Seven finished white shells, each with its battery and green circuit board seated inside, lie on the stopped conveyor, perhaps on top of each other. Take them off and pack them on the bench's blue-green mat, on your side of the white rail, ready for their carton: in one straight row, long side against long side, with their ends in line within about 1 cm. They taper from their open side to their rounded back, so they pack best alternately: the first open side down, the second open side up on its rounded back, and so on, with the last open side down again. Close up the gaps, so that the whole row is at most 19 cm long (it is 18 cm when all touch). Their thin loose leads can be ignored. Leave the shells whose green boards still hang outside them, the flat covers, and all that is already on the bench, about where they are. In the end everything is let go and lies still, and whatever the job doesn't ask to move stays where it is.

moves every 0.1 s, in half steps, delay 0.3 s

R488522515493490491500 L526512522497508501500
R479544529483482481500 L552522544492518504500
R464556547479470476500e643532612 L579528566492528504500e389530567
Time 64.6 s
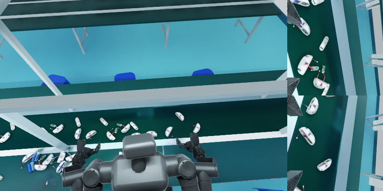C557 R566798353474560576595501532108e570753224 L398798345514559579598502481108e415761218

R457564555475464474500e650532651 L590530576494532504500e384536593
R457570555474460476500 L596538576493534502500
R458566557476458477500 L595536578494534500500
R462572554475458481500 L595534580496534501500
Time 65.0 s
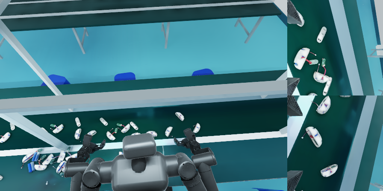C557 R560811360473576559587493548108e588757242 L411805356525565572594504465108e401766230

R462572554474456482500 L595534580497534501500
R472566543477462486500 L595534578498534499500
R480556538481468487500 L593536579499532497500
R486544527486476491500 L590536581501532496500
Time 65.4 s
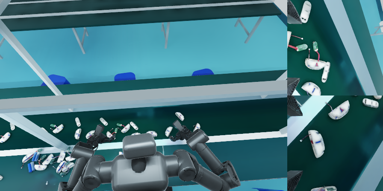C557 R551828370470590532565495576108e606757279 L433814373542568560581502441108e386773257

R490532522491482495500 L591536579501534496500
R495516513496490499500 L578532568501530496500
R500504506 L567526562503524497500
L552520546503516497500
